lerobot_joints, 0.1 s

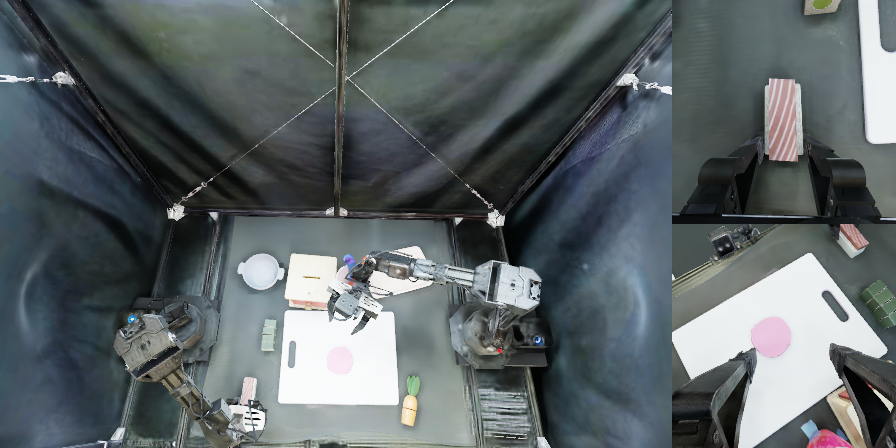R joints -18 9 8 48 69 -94, -12 -21 202, -61 35 -71, 50 86 -1, 61. L joints -53 17 27 13 62 31, -200 252 17, 36 2 -93, -4 -100 -3, 36. Camera -213 6 1221, 45 0 -89, 2 -100 1
{"right_j1.pos": -18.3, "right_j2.pos": 8.6, "right_j3.pos": 8.3, "right_j4.pos": 48.2, "right_j5.pos": 69.1, "right_j6.pos": -93.8, "right_grip.pos": 98, "left_j1.pos": -52.8, "left_j2.pos": 17.2, "left_j3.pos": 27.1, "left_j4.pos": 13.5, "left_j5.pos": 62.3, "left_j6.pos": 31.1, "left_grip.pos": 58}

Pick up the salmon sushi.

{"right_j1.pos": -18.3, "right_j2.pos": 8.6, "right_j3.pos": 8.3, "right_j4.pos": 48.2, "right_j5.pos": 69.1, "right_j6.pos": -93.8, "right_grip.pos": 99, "left_j1.pos": -52.9, "left_j2.pos": 15.7, "left_j3.pos": 26.9, "left_j4.pos": 13.3, "left_j5.pos": 62.8, "left_j6.pos": 30.7, "left_grip.pos": 45}
